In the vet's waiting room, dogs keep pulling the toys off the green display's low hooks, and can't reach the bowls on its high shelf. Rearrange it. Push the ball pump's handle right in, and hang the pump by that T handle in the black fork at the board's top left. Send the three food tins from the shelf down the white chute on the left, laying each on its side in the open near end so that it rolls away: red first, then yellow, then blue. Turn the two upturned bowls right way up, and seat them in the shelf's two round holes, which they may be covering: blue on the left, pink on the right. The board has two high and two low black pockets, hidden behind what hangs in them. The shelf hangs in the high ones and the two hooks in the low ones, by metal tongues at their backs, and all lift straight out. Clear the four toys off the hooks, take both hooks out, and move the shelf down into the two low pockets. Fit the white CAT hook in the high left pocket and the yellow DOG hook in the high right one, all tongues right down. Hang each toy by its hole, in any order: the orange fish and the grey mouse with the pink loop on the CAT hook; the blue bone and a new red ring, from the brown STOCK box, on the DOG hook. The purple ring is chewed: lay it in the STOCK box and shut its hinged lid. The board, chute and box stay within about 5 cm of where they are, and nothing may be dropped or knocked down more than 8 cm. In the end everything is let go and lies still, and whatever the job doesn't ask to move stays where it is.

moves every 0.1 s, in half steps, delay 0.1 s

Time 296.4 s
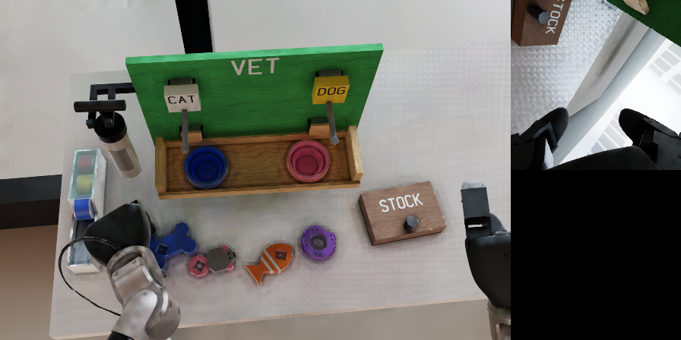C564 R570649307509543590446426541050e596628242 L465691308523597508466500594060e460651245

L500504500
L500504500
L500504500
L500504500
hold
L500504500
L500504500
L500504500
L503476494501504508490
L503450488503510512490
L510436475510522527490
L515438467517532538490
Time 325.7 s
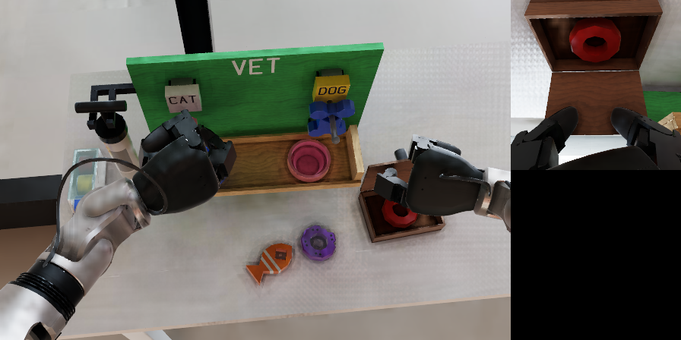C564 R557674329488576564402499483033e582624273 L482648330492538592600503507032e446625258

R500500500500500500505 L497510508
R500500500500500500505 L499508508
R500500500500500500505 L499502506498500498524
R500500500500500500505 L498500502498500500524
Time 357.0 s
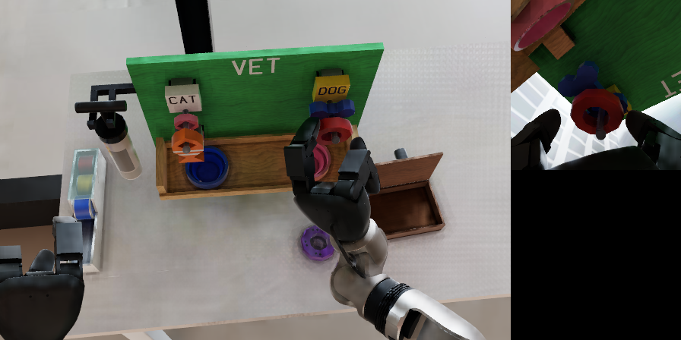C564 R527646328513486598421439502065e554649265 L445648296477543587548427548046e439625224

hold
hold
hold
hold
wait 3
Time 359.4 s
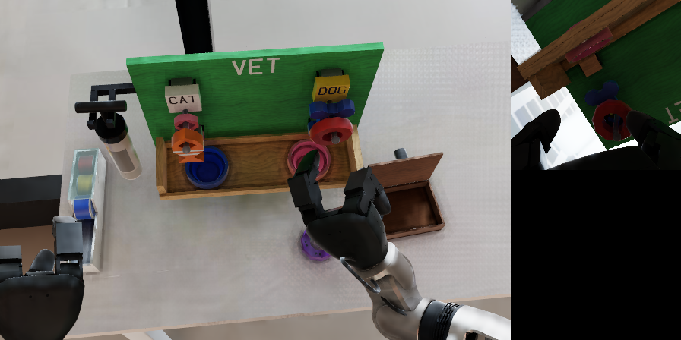C564 R528654321502514599413451508065e571646262 L445648296477543587548427548046e439625224

R494540481461484484505
R493538483461484484505
R495540486459484484505
R497538486459484484505
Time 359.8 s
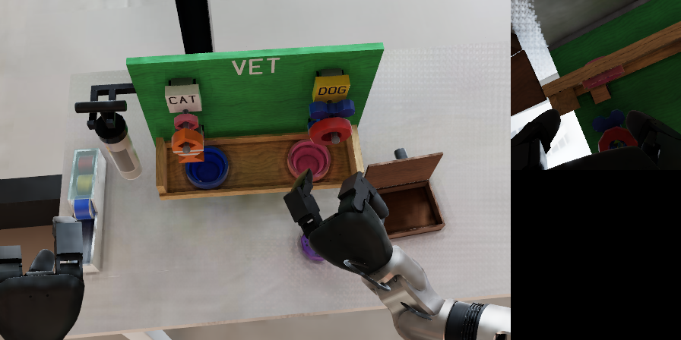C564 R527662317494539592407464509065e578641263 L445648296477543587548427548046e439625224

R497540486461484484505
R497540486459484484505
R497540486459486484505
R499540486459486484505
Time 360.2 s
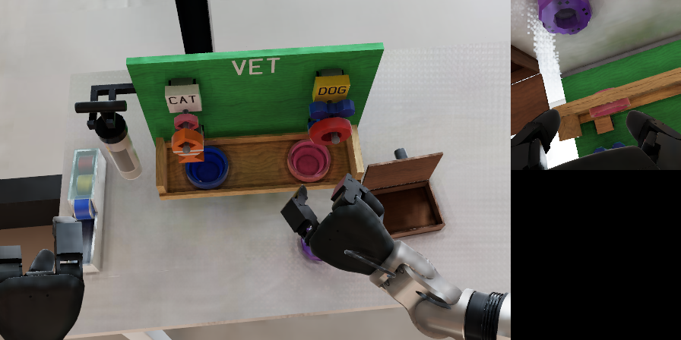C564 R527668315491558581404475507066e581637264 L445648296477543587548427548046e439625224

R499540486461486484500
R503540486461486482500
R503540486459486482500
R505540488461488482500
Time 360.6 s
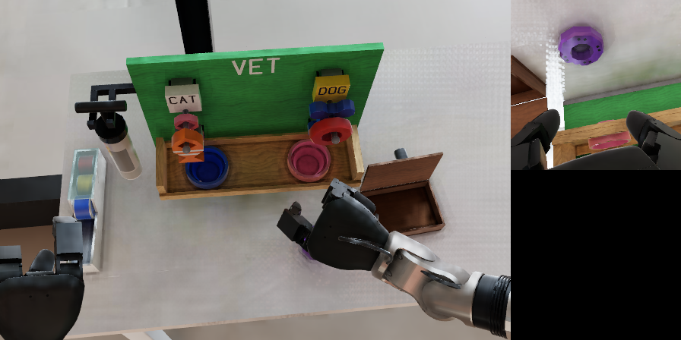C564 R526675312490578562401487501066e582633268 L445648296477543587548427548046e439625224

R507536491465490485500
R507528493473494488500
R505522494477494492500
R504518496481496492500
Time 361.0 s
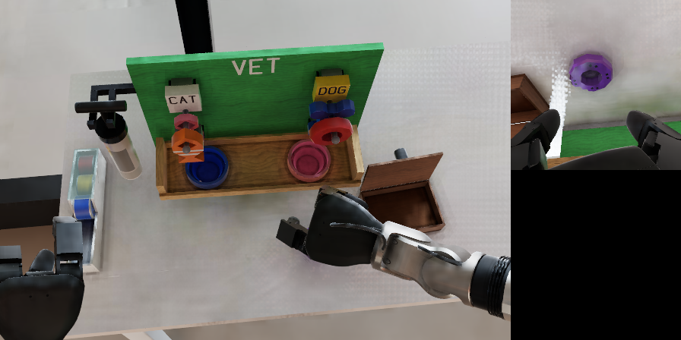C564 R526680310493587548400494496066e581630270 L445648296477543587548427548046e439625224

R504516500483496492500
R502514500484496495500
R504514500484498495500
R504510500488500495500
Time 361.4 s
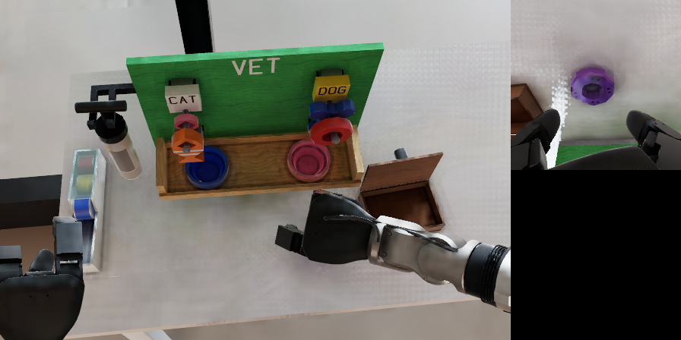C564 R526683309495592538400498492066e579630272 L445648296477543587548427548046e439625224

R504502504
R503498506
R503496506
R503496508
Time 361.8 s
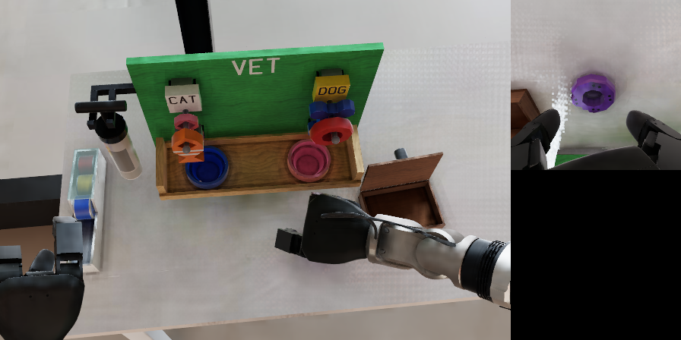C564 R526684308497594534400500491066e578630273 L445648296477543587548427548046e439625224

R503496508
R503496508
R503494508
R501494506
R501494506
R501494508
R503496508
R503496508
R503496508
R501494508
R501494506
R501494506
R501494506
R503496508
R503496508
R503496508
R501496506
R501496506
R501494506
R501496506
R501496506
R501508506
R502520504
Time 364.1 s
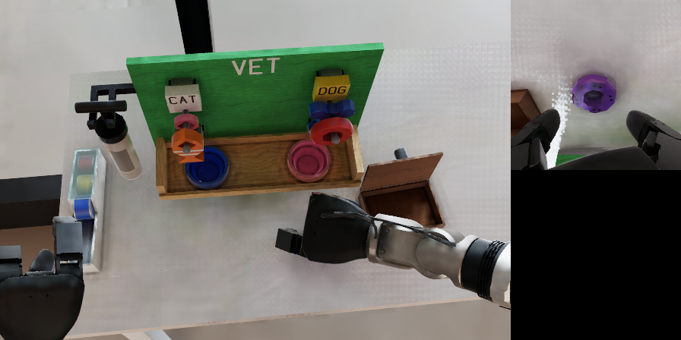C564 R526685308497594534400500492066e578630273 L445648296477543587548427548046e439625224

R502520502
R506520503502500500500
R504518502
R504520502
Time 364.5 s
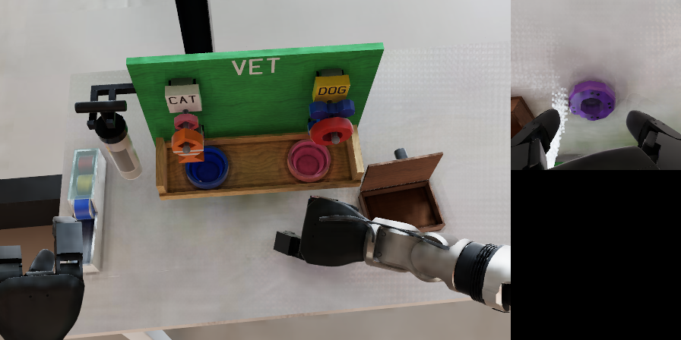C564 R526688308496594534400499492066e577632273 L445648296477543587548427548046e439625224

R506514501
R506514503
R504514502
R506518503
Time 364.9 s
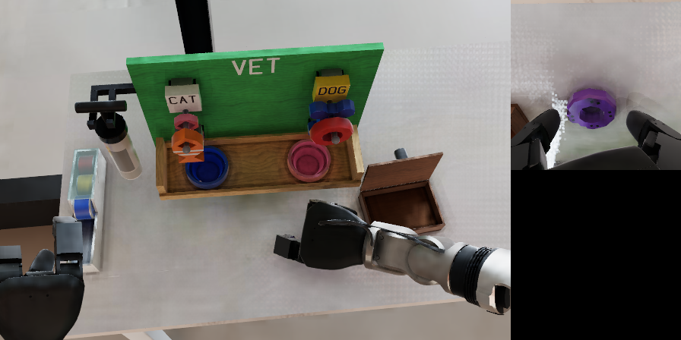C564 R526691308496594534400499491066e575633273 L445648296477543587548427548046e439625224

R506512503502502500463
R506506503502502500463
R504502502500502500473
R502502502500500500484
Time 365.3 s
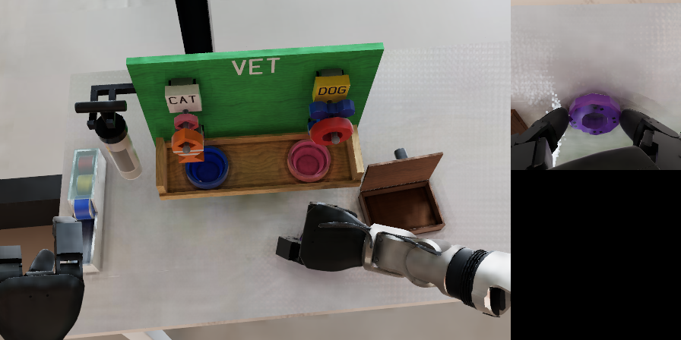C564 R526692308496594534400499492051e575634273 L445648296477543587548427548046e439625224

R502502500500500500484
R504502500500500498484
hold
hold
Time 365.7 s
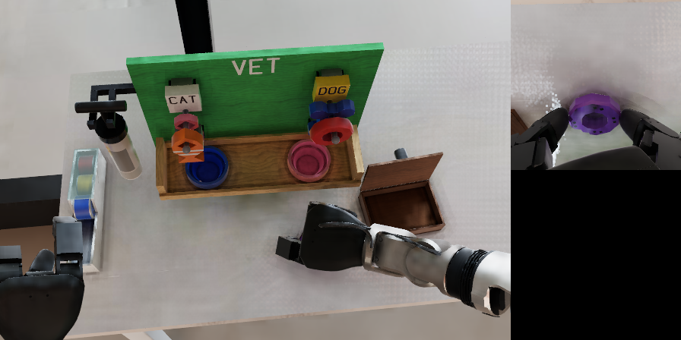C564 R526692308496594534400499491050e576633272 L445648296477543587548427548046e439625224

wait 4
R506480501500502500490
R510458499500504500490
R530450497500512502490
R543450496501520506490
R560462503501526508490
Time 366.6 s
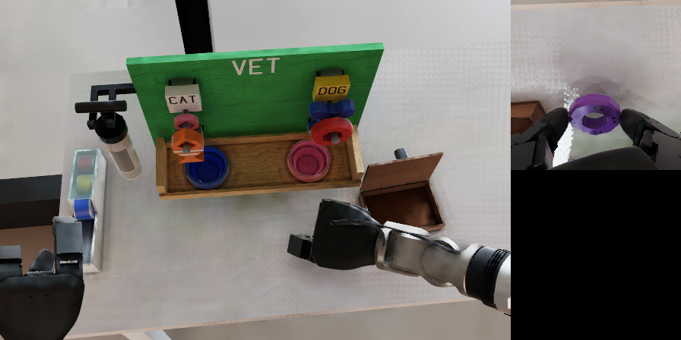C564 R532687307501594534400502496050e580630271 L445648296477543587548427548046e439625224

R561470510501526508490
R565472518503526508490
R545478516503520508490
R544482526503520506490
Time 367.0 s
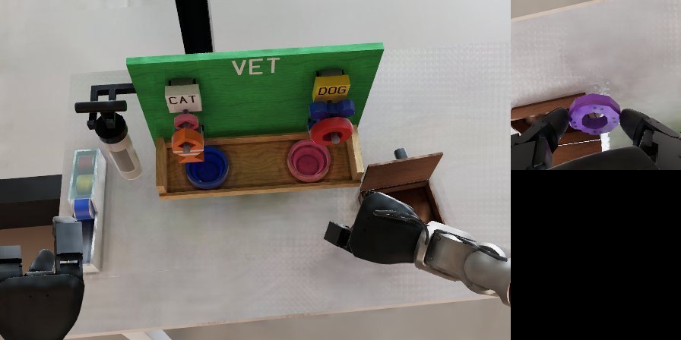C564 R545683308505594534401502511050e587625266 L445648296477543587548427548046e439625224

R551486539503524506490
R558490541502526504490
R550494545502524504490
R538496544502520502490
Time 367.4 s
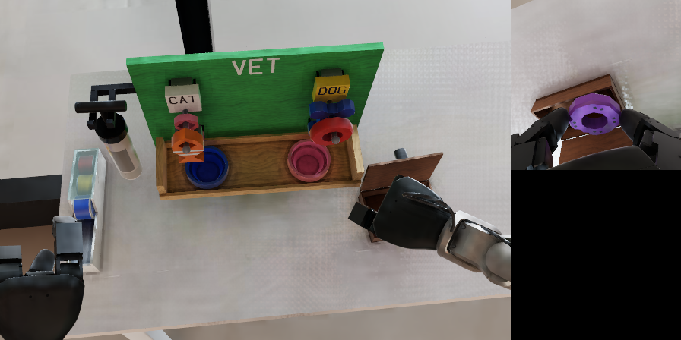C564 R553682313508594533403500523050e589624265 L445648296477543587548427548046e439625224

R530494543504518502490
R519502534504512502490
R512508525504510502490
R508510523504508502490
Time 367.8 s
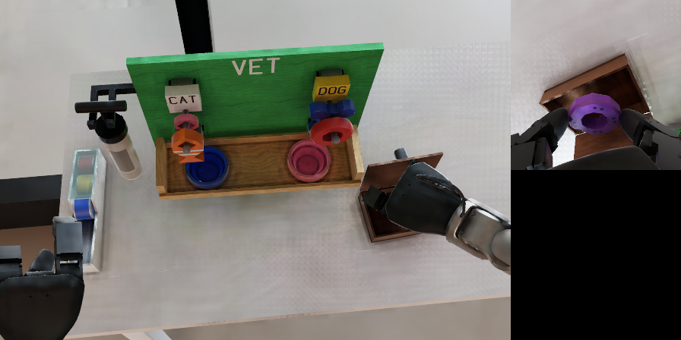C564 R558683318511594532405501531050e587625266 L445648296477543587548427548046e439625224

R507504517504506502490
R507504513
R503506508
R501512506
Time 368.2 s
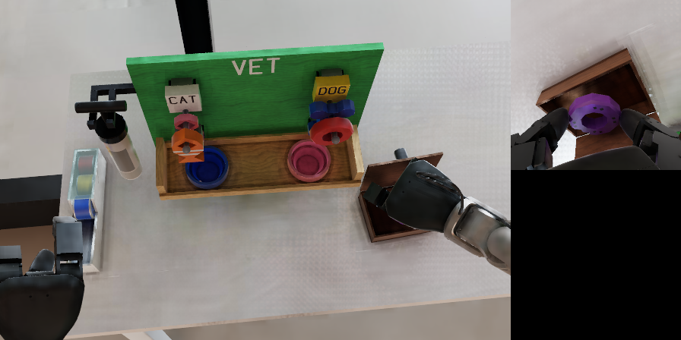C564 R559686320512594532406501533050e585627267 L445648296477543587548427548046e439625224

R501512506
R504512504
R504506504502502500514
R504502504502502500514
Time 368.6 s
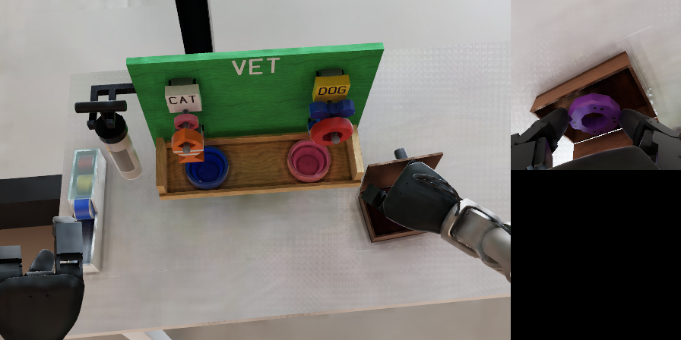C564 R558688320511594532406500534050e584628268 L445648296477543587548427548046e439625224

R504500504502500500511
R502498504504500500507
R502498502502500502506
R500496504502502502506
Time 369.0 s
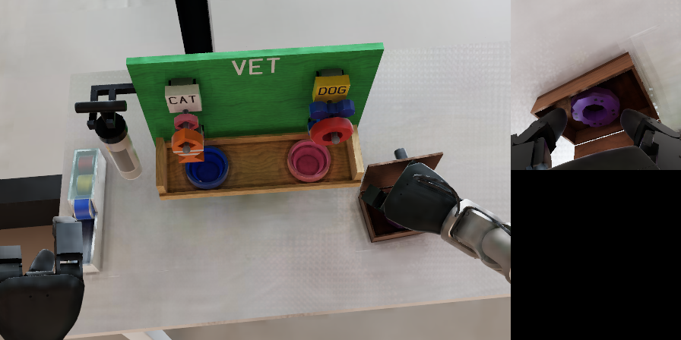C564 R559688320512594532406500534054e584628268 L445648296477543587548427548046e439625224

R502498504502502502505
R502498504502502500505
R502498504502502500505
R502498504502502500505
R502496504504502502505
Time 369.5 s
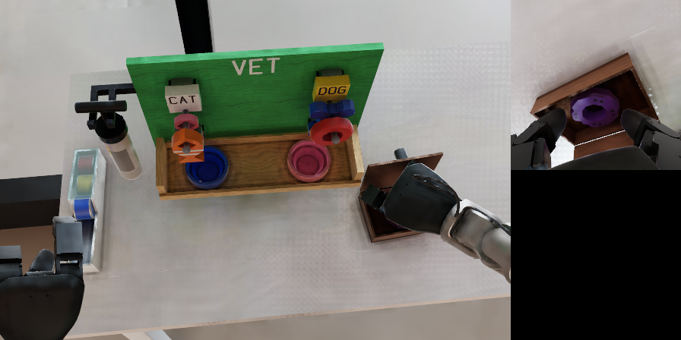C564 R559688320512594532406500534054e584629268 L445648296477543587548427548046e439625224

R502496504504502502505
R500498502502500502505
R502496504502500500505
R502496504502500500505
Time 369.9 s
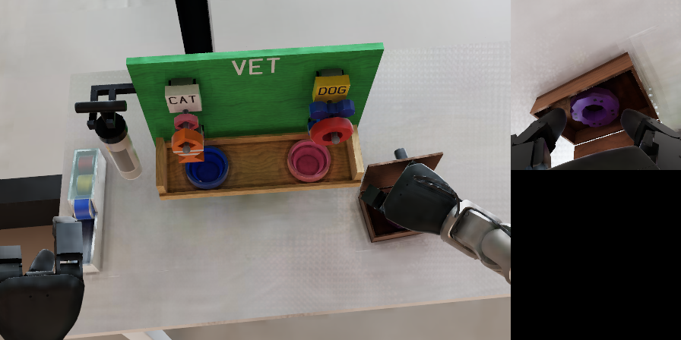C564 R558688320512594533406500534055e584629268 L445648296477543587548427548046e439625224

R502498504502502500505
R502496504502502502505
R502496504502502502505
R502498502502500502505
R502498502502500500505
R502498504
R502498502
R502498502
R502498502
R504498504
R504498504
R502498502
R500498502
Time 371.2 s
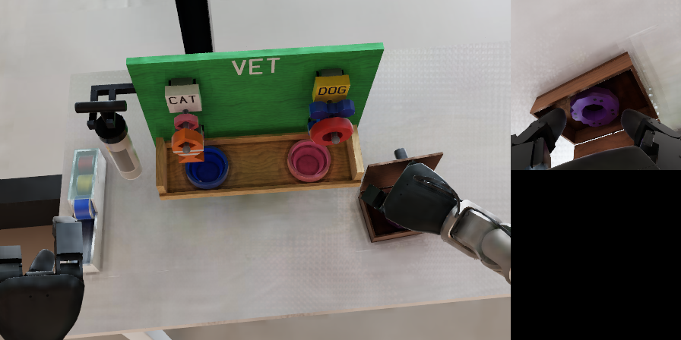C564 R559688320512594533406500534055e584629268 L445648296477543587548427548046e439625224

hold
R502498502
R502498502
hold
R502474498
R503452494
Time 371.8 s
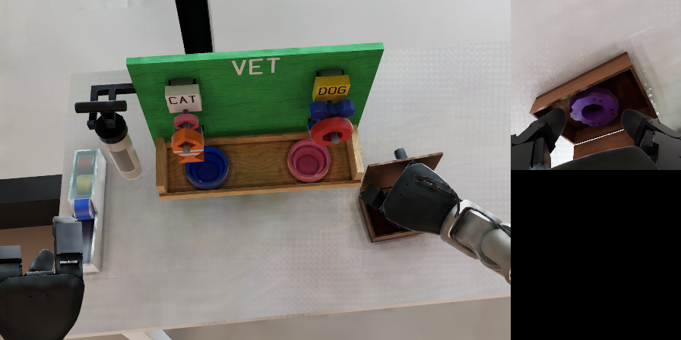C564 R559688320512594533406500534055e585628268 L445648296477543587548427548046e439625224

R508420497499508506460
R512402503499516510460
R514402519497524514466
R511414531495530516480
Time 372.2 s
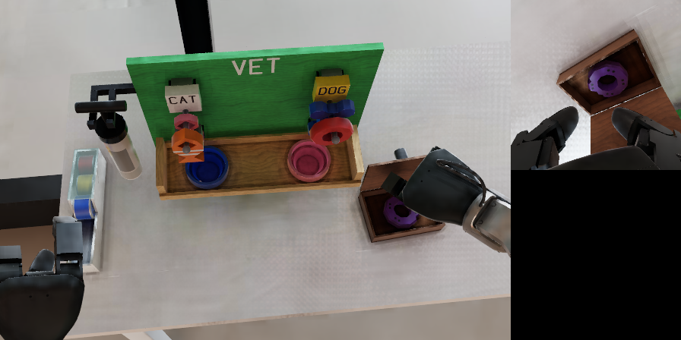C564 R563675320514594532408500540028e590620265 L445648296477543587548427548046e439625224

R508438543495532516491
R510456549495532512500
R505478573495540508500
R504492593494548503500
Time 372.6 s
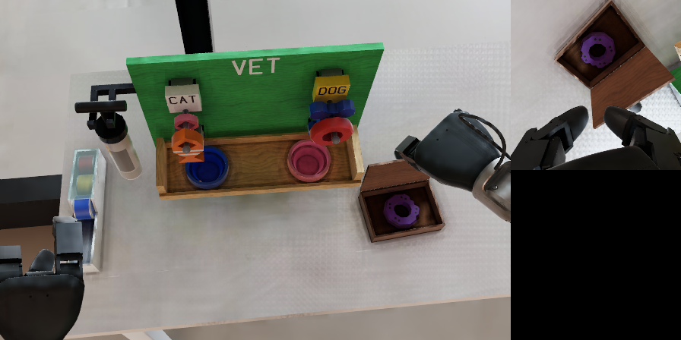C564 R564665327513596526417497556015e589617267 L445648296477543587548427548047e439625224

R506508589496548498500
R515520576499542494500
R520530546501528494500
R522536524500514496500
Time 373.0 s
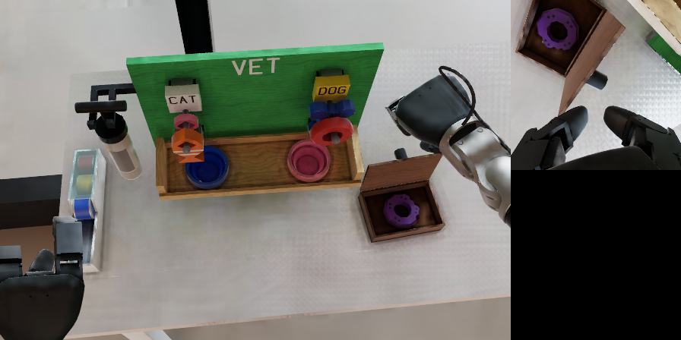C564 R562668341518597518432499573015e579622276 L445648296477543587548427548047e439625224

R517520510502506496500
R510508505
R504498502
R502498502
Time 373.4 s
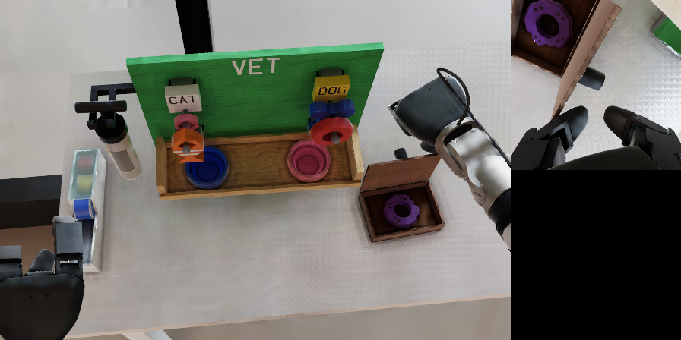C564 R564672343521596517435500576015e576624278 L445648296477543587548427548047e439625224

hold
R504498502
R502496502
R502496502
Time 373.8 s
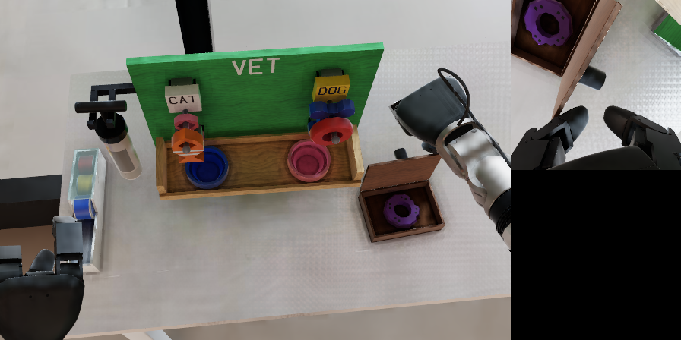C564 R564672343521596517436500577015e576624278 L445648296477543587548427548047e439625224

R502498502
R502498502
R504498504
R502498504
R502496502
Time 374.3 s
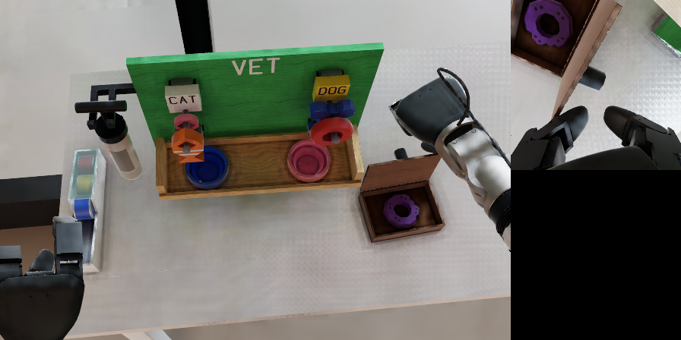C564 R564672343521596517436500577015e576624277 L445648296477543587548427548047e439625224

R498496502
R500496502
R502496504
hold
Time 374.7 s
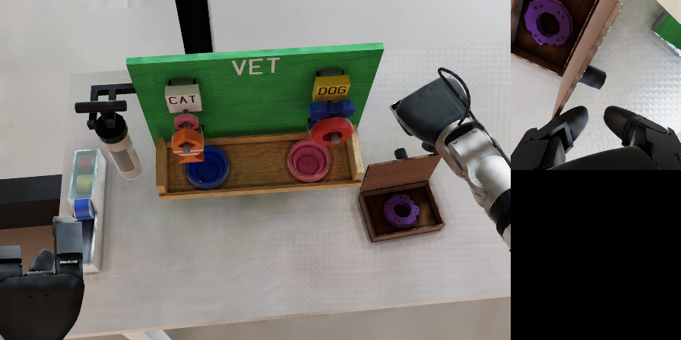C564 R564672343521596517436500577015e576624277 L445648296477543587548427548047e439625224

hold
R498498502
R498496502
R498496502
hold
R502498502
R502498502
R502498502
R505496484
R509492465
R504492452
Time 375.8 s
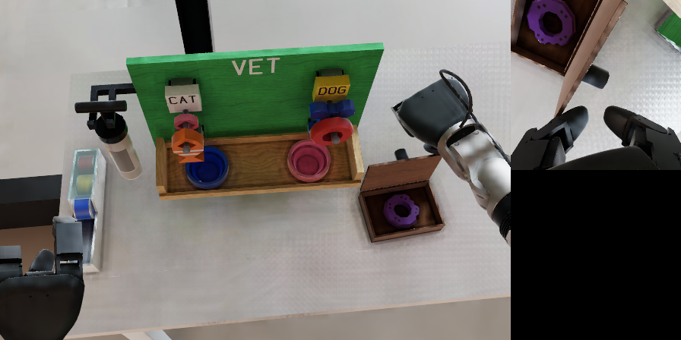C564 R566672341522596518436501577015e578624276 L445648296477543587548427548047e439625224

R497492449
R494496451
R496500451
R498506454
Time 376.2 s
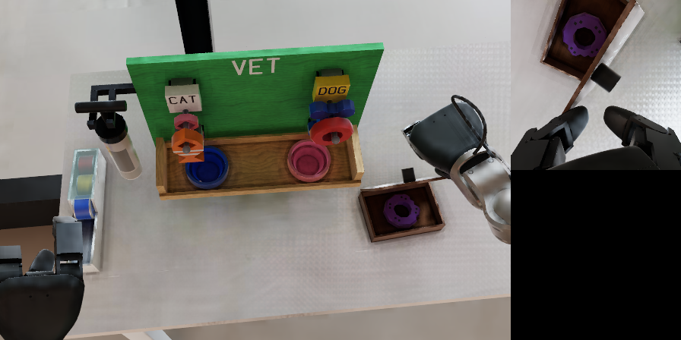C564 R568672331522596517436502577015e586623269 L445648296477543587548427548047e439625224

R500510456
R501520462
R501526464
R503530472
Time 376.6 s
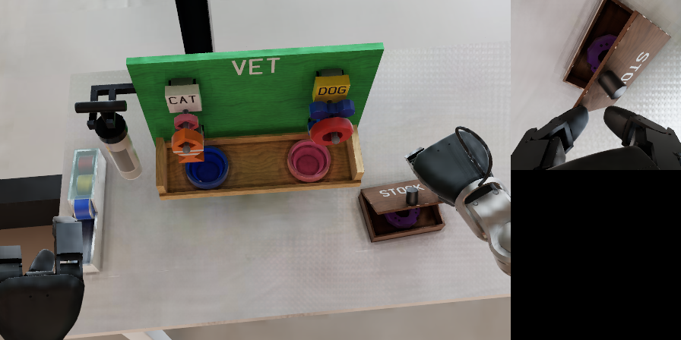C564 R568676323521596516436501577015e589623264 L445648296477543587548427548047e439625224

R504530478
R503526484
R503524488
R503522492
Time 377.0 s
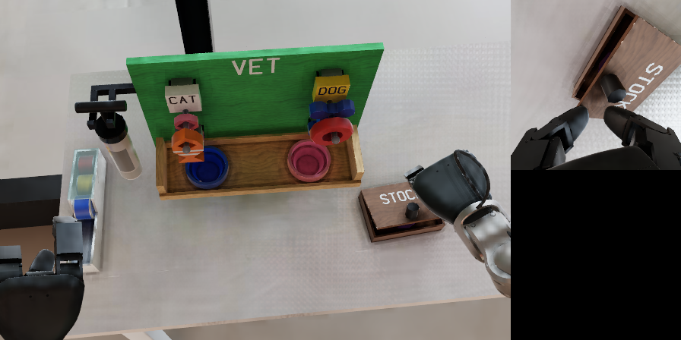C564 R569681319521596518436500577015e590625262 L445648296477543587548427548047e439625224

R503520494
R503518494
R502518496
R502518496
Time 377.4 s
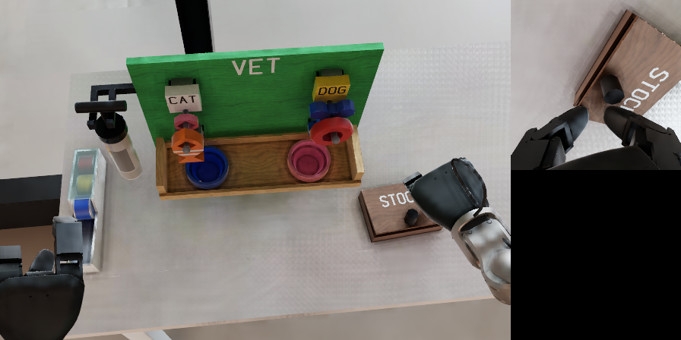C564 R569684318521596518436500577015e589627262 L445648296477543587548427548047e439625224

R504520496
R502514496
R502508496
R501506494
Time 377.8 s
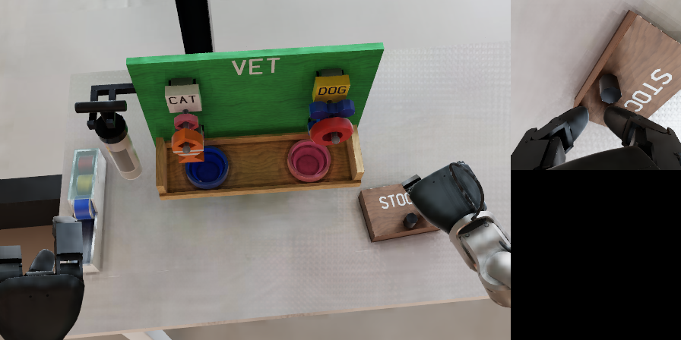C564 R569686318521596519436499577015e589628262 L445648296477543587548427548047e439625224

R501506494
R501506494
R503506494
R501506494
R501506494
R501506494
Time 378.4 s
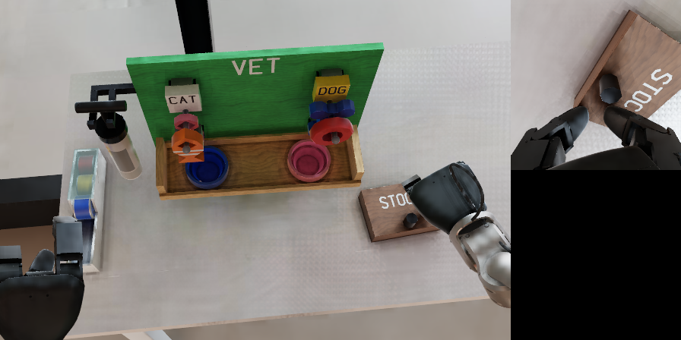C564 R569686318521596519436499577015e589628262 L445648296477543587548427548047e439625224

R501506494
R501506494
R500506496
R500506496
R500478496
R500452496
R497440494512498505537
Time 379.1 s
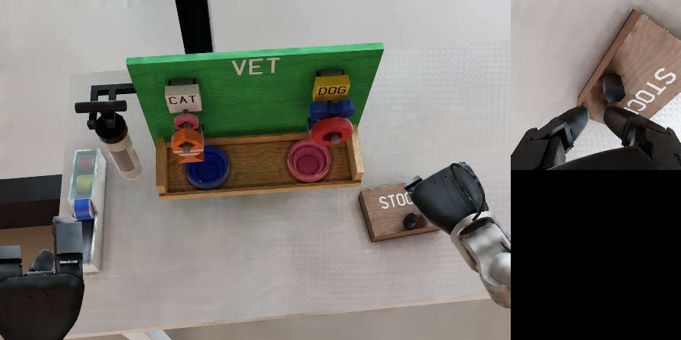C564 R570685317522596517436501577015e589627261 L445648296477543587548427548047e439625224

R492438497527498509537
R492442495537500509528
R492440495543500510518
R494440495547500510512
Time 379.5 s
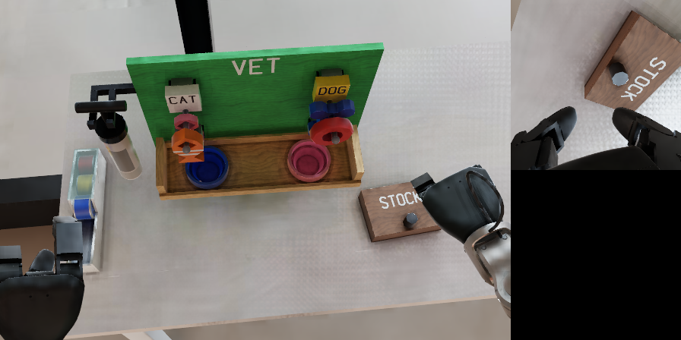C564 R570677314519594528436490576037e593623257 L445648296477543587548427548047e439625224

R496438496547500508509
R496438496547500508507
R496438496547500508506
R499440494547500508506
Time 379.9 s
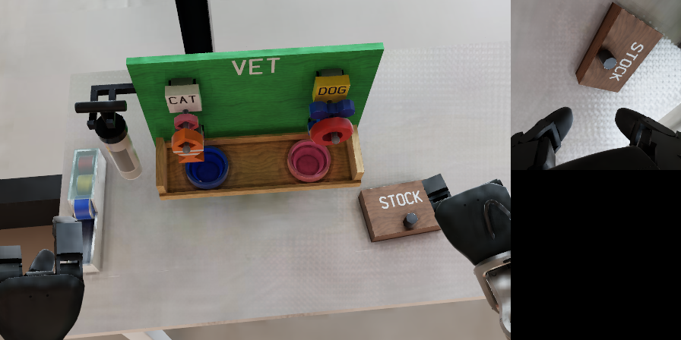C564 R570669312515585550438468572043e595623252 L445648296477543587548427548047e439625224

R499440494547500508505
R501440492546502506505
R499440492545502508505
R497442490545500508505
